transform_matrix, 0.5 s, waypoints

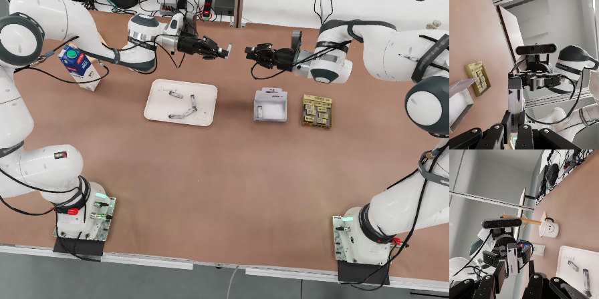R 545 -48 285, 28 95 -16, 19 -22 -96, 34. L 534 43 281, -18 -98 -10, -25 -5 97, 13. Camera -210 -8 1085, 41 2 -91, 9 -100 2
right matrix: 0.942 0.188 0.277 0.545 -0.235 -0.220 0.947 -0.048 0.239 -0.957 -0.164 0.285; gripper: 0.034
left matrix: 0.952 -0.246 -0.183 0.534 -0.201 -0.050 -0.978 0.043 0.232 0.968 -0.097 0.281; gripper: 0.013

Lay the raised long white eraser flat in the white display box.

right matrix: 0.928 0.232 0.291 0.563 -0.276 -0.092 0.957 -0.029 0.249 -0.968 -0.022 0.300; gripper: 0.035
left matrix: 0.957 -0.256 -0.135 0.557 -0.132 0.028 -0.991 0.038 0.258 0.966 -0.007 0.300; gripper: 0.000
